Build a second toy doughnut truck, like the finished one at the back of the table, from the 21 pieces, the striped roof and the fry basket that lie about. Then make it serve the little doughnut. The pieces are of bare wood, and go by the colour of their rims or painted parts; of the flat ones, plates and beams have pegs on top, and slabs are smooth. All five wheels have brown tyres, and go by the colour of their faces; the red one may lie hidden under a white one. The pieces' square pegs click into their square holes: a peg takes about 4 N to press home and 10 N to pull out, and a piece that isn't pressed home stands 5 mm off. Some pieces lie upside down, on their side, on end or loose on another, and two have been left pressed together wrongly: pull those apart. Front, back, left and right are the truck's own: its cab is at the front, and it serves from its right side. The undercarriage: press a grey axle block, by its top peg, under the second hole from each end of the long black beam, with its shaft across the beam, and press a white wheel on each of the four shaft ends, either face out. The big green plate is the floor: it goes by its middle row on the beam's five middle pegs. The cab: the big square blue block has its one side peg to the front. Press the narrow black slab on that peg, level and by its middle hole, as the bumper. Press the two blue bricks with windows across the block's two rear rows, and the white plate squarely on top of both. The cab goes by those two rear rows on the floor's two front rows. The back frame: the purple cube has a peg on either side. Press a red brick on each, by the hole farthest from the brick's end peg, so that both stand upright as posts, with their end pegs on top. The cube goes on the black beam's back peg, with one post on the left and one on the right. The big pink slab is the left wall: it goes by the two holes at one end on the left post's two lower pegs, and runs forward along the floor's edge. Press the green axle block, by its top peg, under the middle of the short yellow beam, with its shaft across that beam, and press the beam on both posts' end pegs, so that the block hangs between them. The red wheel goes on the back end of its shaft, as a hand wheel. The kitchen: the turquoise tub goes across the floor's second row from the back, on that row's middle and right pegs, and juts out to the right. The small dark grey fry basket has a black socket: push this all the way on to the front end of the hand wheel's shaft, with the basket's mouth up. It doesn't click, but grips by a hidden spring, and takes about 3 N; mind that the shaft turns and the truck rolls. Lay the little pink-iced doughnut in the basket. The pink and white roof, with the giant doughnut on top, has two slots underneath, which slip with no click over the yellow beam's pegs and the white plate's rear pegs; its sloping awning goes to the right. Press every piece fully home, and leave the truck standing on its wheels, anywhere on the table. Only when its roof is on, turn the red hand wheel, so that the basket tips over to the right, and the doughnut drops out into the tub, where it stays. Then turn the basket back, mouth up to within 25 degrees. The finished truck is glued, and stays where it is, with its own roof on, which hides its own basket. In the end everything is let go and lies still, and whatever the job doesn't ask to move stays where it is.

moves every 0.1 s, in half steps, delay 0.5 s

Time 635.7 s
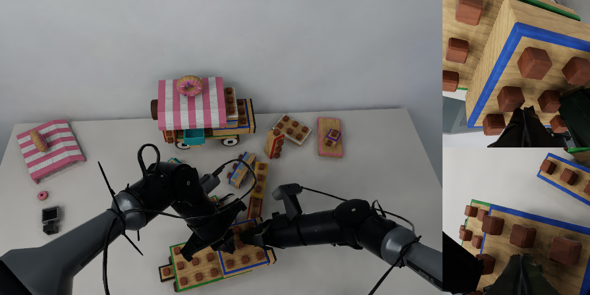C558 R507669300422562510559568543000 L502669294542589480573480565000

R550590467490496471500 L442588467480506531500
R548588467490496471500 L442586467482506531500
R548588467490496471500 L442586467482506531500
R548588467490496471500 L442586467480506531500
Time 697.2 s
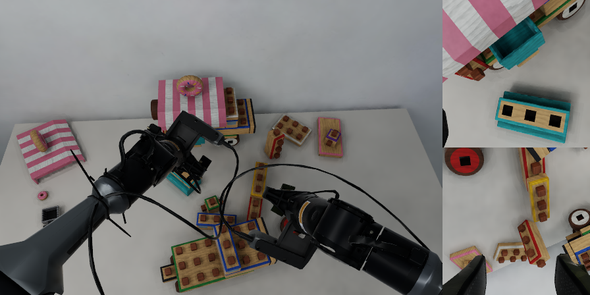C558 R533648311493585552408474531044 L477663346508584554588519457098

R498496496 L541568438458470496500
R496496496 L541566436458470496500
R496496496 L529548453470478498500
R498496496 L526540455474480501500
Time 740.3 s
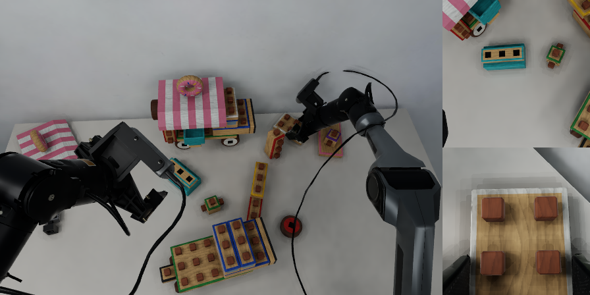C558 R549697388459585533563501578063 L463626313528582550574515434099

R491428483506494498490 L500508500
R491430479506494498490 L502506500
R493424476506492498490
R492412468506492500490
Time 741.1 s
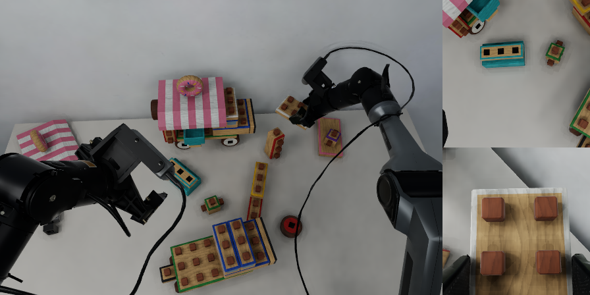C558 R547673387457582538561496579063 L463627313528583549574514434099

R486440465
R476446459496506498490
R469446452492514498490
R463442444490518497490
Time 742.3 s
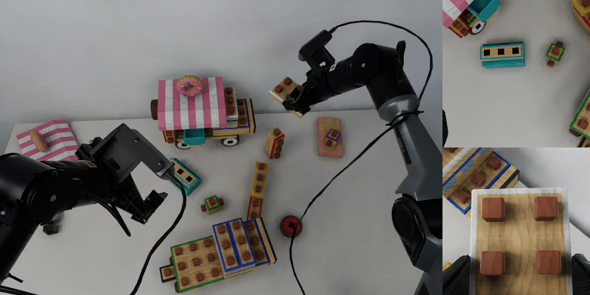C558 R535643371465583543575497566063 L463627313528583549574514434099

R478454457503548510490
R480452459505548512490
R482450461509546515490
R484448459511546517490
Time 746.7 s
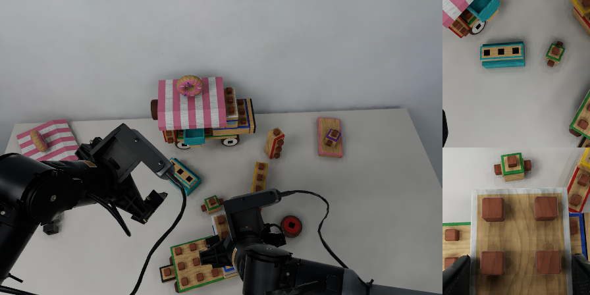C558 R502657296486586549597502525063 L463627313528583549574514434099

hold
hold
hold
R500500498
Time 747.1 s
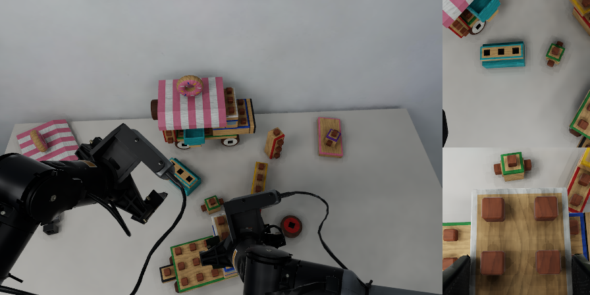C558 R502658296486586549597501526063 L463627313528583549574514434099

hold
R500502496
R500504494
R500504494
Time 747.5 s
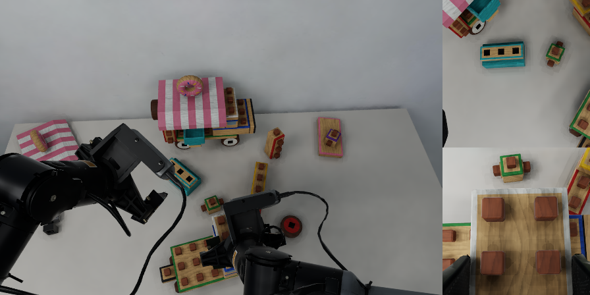C558 R502658296486585550596500527063 L463627313528583549574514434099

R500502496502498500490
hold
hold
hold
hold
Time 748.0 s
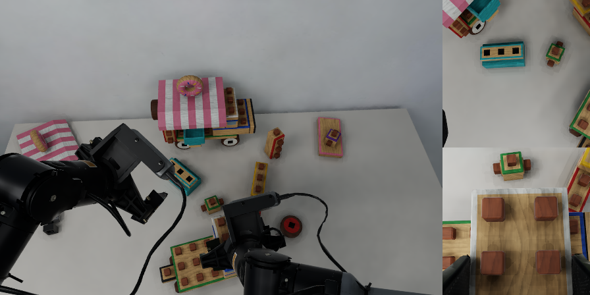C558 R502659295486585550596500527063 L463627313528583549574514434099

hold
hold
hold
hold
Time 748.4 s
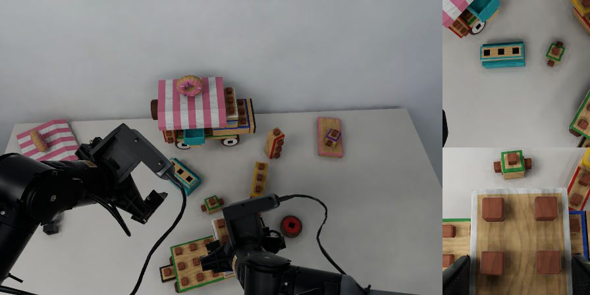C558 R502658295486585551596500528063 L463627313528583549574514434099

R502500498
R502498498
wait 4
R502502500
R502504500
R500506500498500498490
R500506500
R500506500
R500508500498502498490
R500510500
R500510500498502496490
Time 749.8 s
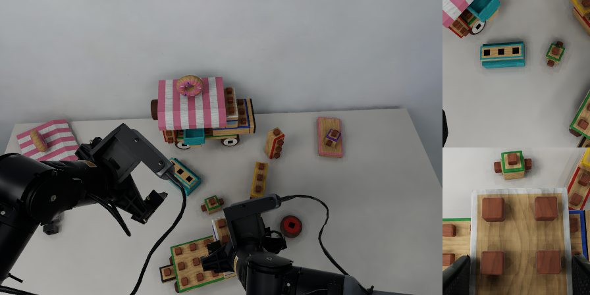C558 R502658295485585551596500528063 L463627313528583549574514434099

R498512500
R498512500
R500512500
R500510500498500496490
R500512500
R500514500
R500512500
R500512500
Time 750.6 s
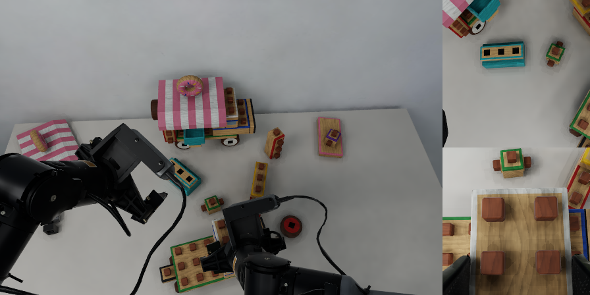C558 R502659295486585550596499528063 L463627313528583549574514434099

R500512500
R500512500
R500512500
R500512500
R500510500
R500504500
R500500500
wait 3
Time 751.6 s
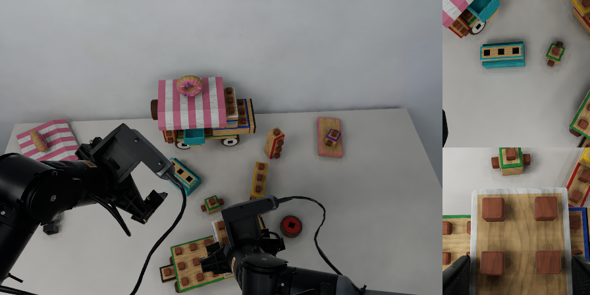C558 R502661295487586550596498528063 L463627313528583549574514434099

R500500500500500500515
R500500500500500500515
R500500500500500500513
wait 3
R502492496
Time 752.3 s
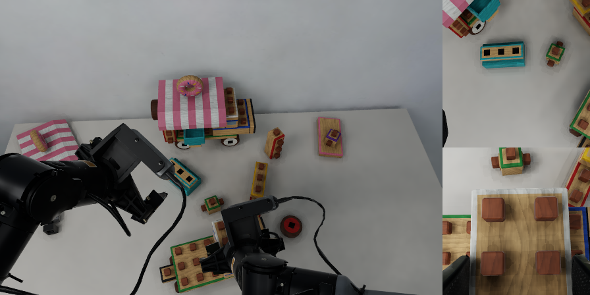C558 R502661295488586550596498528076 L463627313528583549574514434099

R503484490
R505468482
R507454476
R509448476
R511452477
R511462481
R511470485
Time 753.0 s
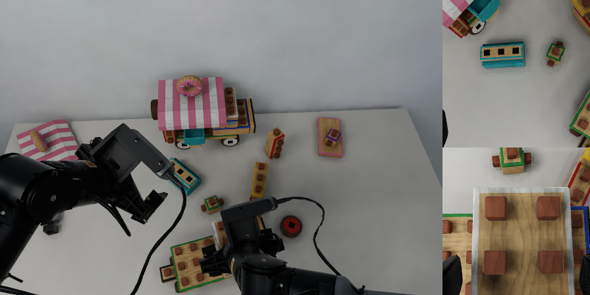C558 R502660294487586550596498528076 L463627313528583549574514434099

R509480490
R506486494
R504488496
R504488496
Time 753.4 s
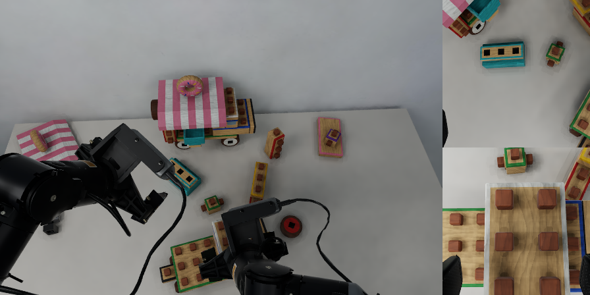C558 R502654290487585550596498528076 L463627313528583549574514434099

R504490496
R504490496
R504490496
R504490496
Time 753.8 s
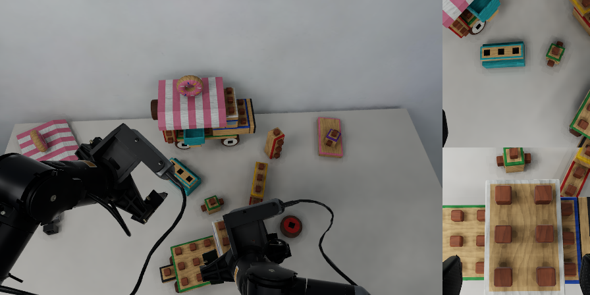C558 R503652290487585550596498528076 L463627313528583549574514434099

R504490496
R502492498
R502494498
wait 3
R496482508496502506486 L500500500500500500460
R491466516493502512486 L500500500500500500460
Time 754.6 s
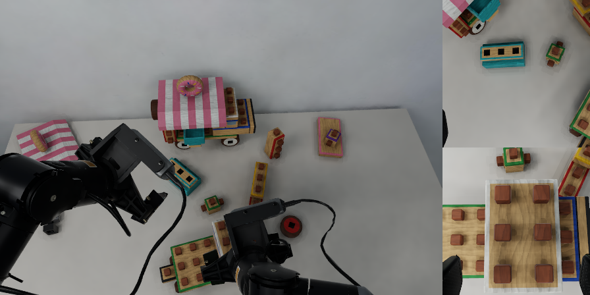C558 R503651289487585550596498528076 L463627313528583549574514434099

R493452520483496517462 L500500500500500500460
R497448522477492521469 L500500500500500500460
R504474506469482516460 L500500500500500500460
R509502488465476510475 L500500500500500500464
R505520476467470510479 L506504498496496496480
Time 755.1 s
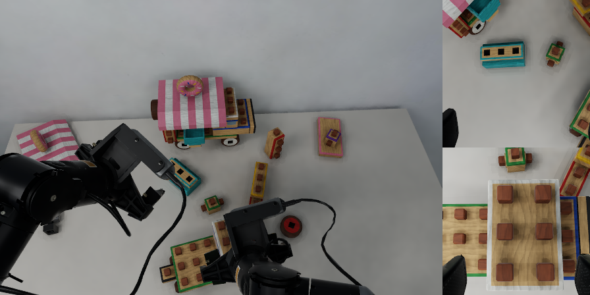C558 R502649289485586549596501528064 L463627313528583549574514434066

R499522474469468514490 L514508497493490490500
R493516476473468523500 L528518496485482481500
R489508479475468527500 L540524492479476475500
R483496485480472533500 L549526489476472471500
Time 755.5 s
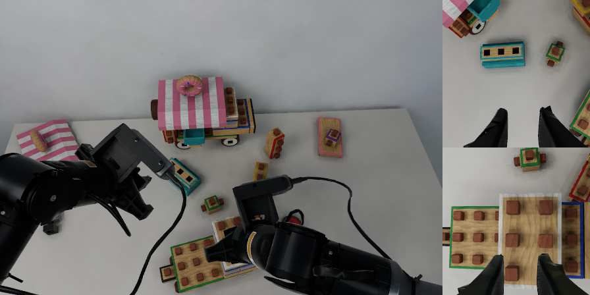C558 R504643291475591533593514533010 L463627313528583549574514434003

R478488491484474537500 L551528487474470471500
R476476501490478542500 L551526487472470470500
R477470509496482546500 L551526487472470470500
R479466521501488548500 L549526485470468470500
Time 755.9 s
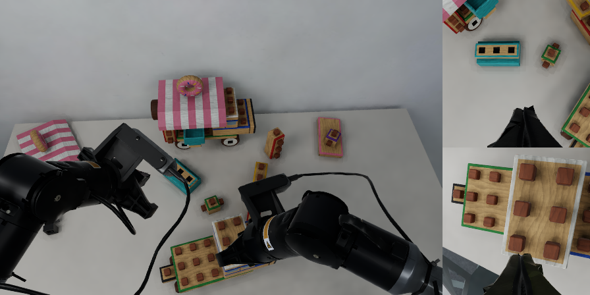C558 R505645286463592511585528545000 L466629313529584547580506440000

R480464529505494548500 L549526483469468472500
R495492548506508542500 L547524480469468474500
R509522565504520534500 L545524480471470476500
R511530557503520522500 L533516486479478483500
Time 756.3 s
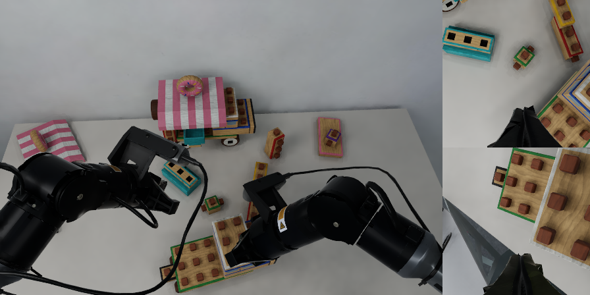C558 R502642284445583496569549553000 L473634311534585540588485455000

R517542551501522512500 L535516484477478483500
R526554547498524506500 L537518482475474483500
R524560539496522502500 L543524478469470480500
R518556531498518500500 L543526476467468480500
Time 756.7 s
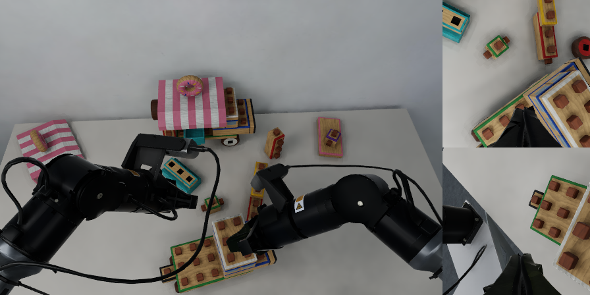C558 R502640289427568497556563554000 L480638308539586532592468476000

R509542523498512500500 L543524476467466480500
R505534518500508500500 L543524474467466482500
R503524514498506500500 L541522474467466482500
R503518512498506500500 L542524472465466484500
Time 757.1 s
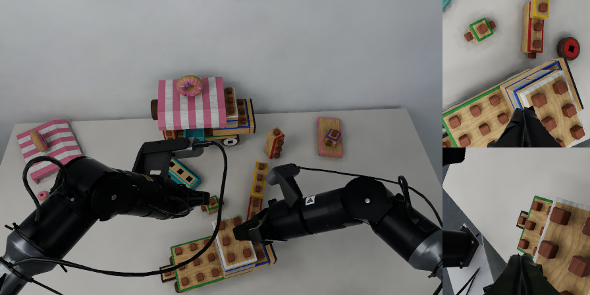C558 R505646295423564504558566548000 L485641305542587527591458494000

R505514512498506500500 L540522472465466484500
R505512512498506500500 L540522472465466486500
R505512512498506498500 L536522472467468488500
R503514510498506498500 L533518474470472490500
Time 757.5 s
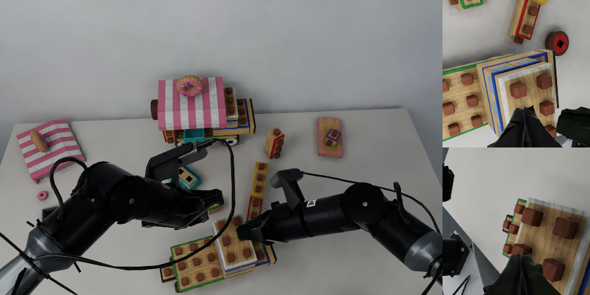C558 R505651296423563506558566547000 L492646302545587520585452519000

R503514510498506498500 L525514479476478493500
R503512510498506498500 L519514485482484495500
R503514510498506498500 L513516489488490495500
R503514510498506498500 L511516489490492495500
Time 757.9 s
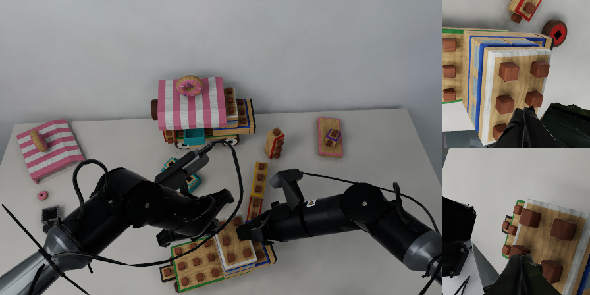C558 R505651297423563506558566547000 L497649297548587513576452544000

R503514510498506498500 L511516491492494496500
R504512508498506498500 L508514492494496498500
R504512508496506498500 L508516494
R504512506 L506512494
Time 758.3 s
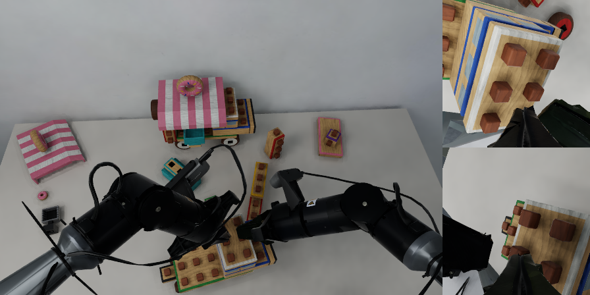C558 R505651297423563507558566547000 L500652295548587509569456557000

R504510506 L504506496
R504510504 L504502494
R504510504 L504500494
R504510504 L504500496
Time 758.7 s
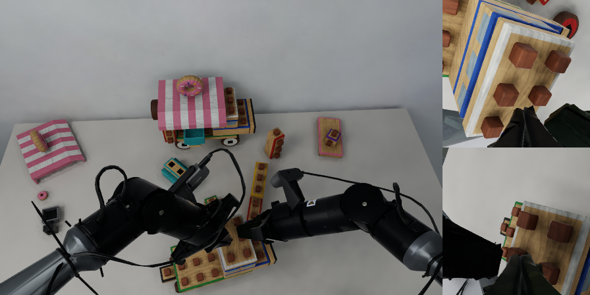C558 R505651297423563507559566547000 L501655294549587508567457560000

R504510504 L504498496
R504508504 L504498494
R502508506 L504498496
R502504506 L504498496
R502504504 L504498496
R502502504 L504500494
R502502504 L504498494
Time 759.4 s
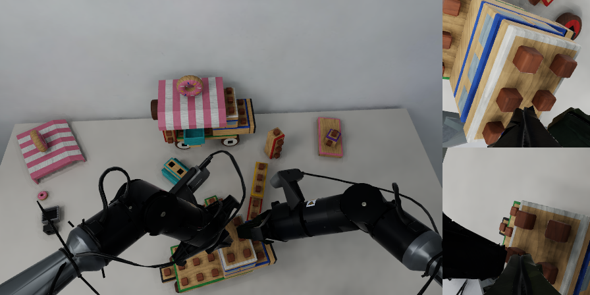C558 R505652297423564507559566546000 L501656294549587508567457560000

R502502504 L504498496
R502502504 L502500496
R502502504 L502500496
R502502504 L502500496
L502500496
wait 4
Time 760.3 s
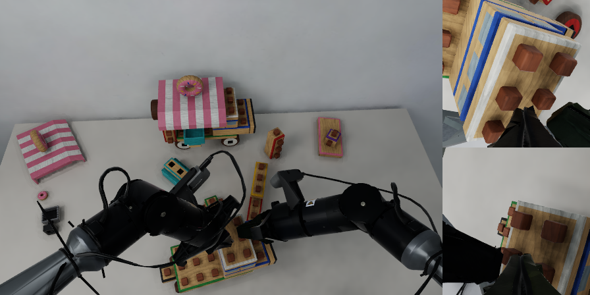C558 R506652298423564507560566545000 L501656294549587508567457560000

hold
hold
R500504500 L500502500
R500508502 L500508500500502500500
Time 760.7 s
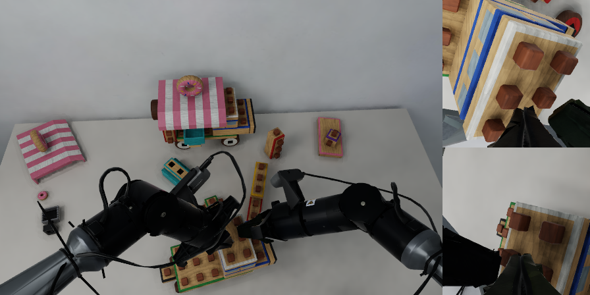C558 R506652298424564508560566544000 L501656294549587507567457560000

R500512502 L500510500
R498510502 L500512500
R502516498 L494520498498502502500
R504522494500498498500 L490528491496504506500
R511538489496496492500 L479544483489504513500
R517552483493496488500 L469562472483506519500
R517550481493496488500 L469560472483506519500
R519560477491494483500 L464570468481506523500
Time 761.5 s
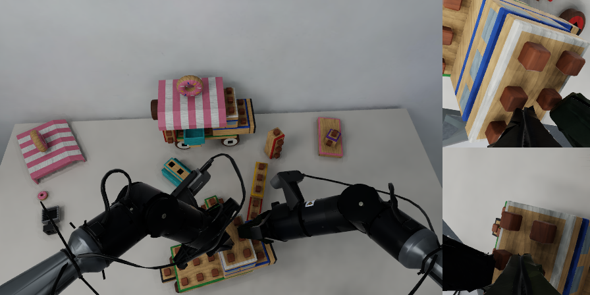C558 R506655298424564508561566544000 L502657293550587507567457560000

R523570473491494481500 L458576462479506525500
R526576471489494479500 L454582457477508527500
R528576471489492479500 L452584455474508529500
R530578470489492479500 L448586453472508531500
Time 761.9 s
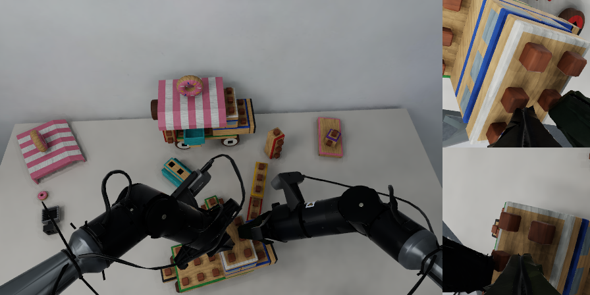C558 R506655298423564508560567543000 L502657293550586507567456560000

R530578468489492479500 L447588449472508533500
R532582464489490477500 L443590447470510532500
R534584464487490475500 L441590445470510534500
R532582464487490477500 L441588445470510534500
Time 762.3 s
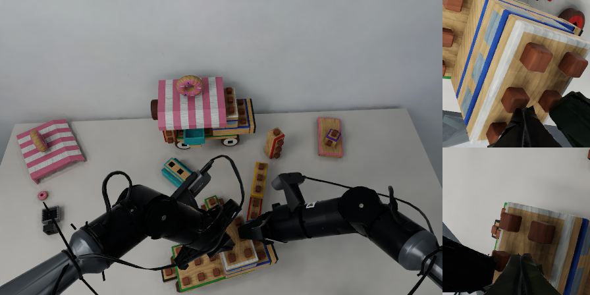C558 R506655298423564509561567543000 L502658293551586507567456560000

R534584462487490475500 L439592441468510534500
R536588460487488475500 L435596438466510536500
R536588460485490475500 L435596438466510536500
R536588460487490475500 L435594438468512536500
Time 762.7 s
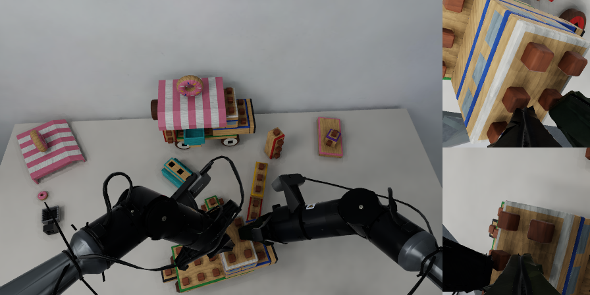C558 R506656298424564509561567543000 L502659293551586507566456560000

R536588460487490475500 L435594438468512536500
R536588460485490475500 L435594438466512536500
R536588460485490475500 L435594438466510536500
R536588460485490475500 L435594436468512536500
R536588460485490475500 L437594437466512536500
R536588460485490475500 L435594438466512536500
R536588460485490475500 L435594438468510536500
R536588460485490475500 L435594436468512536500
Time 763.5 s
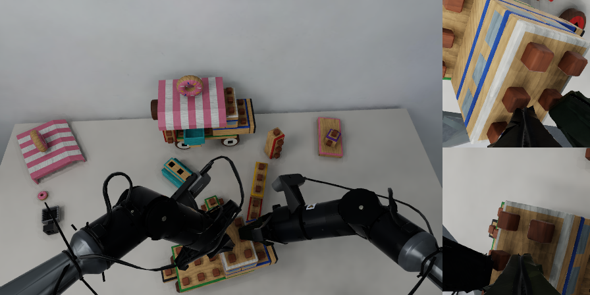C558 R506656298424564509561567543000 L502659293551586507566456560000

R536588460485490475500 L435594436466512536500
R536588460485490475500 L435594438466510536500
R528568467489490479500 L447576449472510531500
R519550475493492484500 L458558462479508525500
R513534483495494488500 L469540472485506519500
R507518488496494492500 L479526483489504513500
R498498496500496498500 L490506495496502506500
R492480502504496504500 L502486506502502500500
R492474502504496502500 L500480506
R494468502 L498474504
R496464500 L496470504
R496464494 L494470504
R496468492 L494476502
